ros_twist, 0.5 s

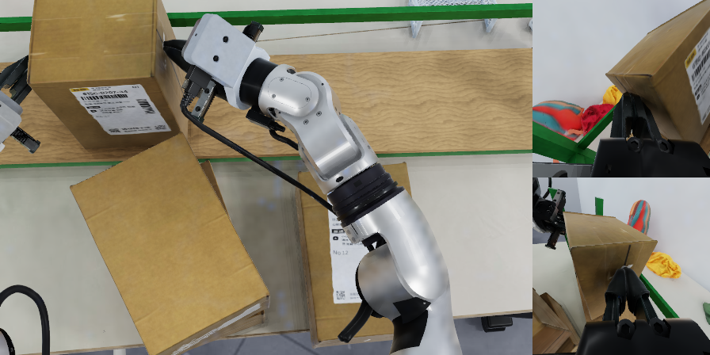R 438 96 222, 46 85 -24, 88 -43 19, 0. L 427 242 215, 85 -52 -4, -46 -71 -54, 0. Camera 79 -10 912, 30 0 -95, 2 -100 0

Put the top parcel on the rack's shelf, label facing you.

right_twist: {linear: {x: -0.002, y: -0.056, z: -0.012}, angular: {x: -0.02, y: 0.01, z: -0.05}}
right_gripper: {position: 0.000}
left_twist: {linear: {x: -0.010, y: 0.058, z: -0.005}, angular: {x: -0.02, y: 0.00, z: 0.07}}
left_gripper: {position: 0.000}
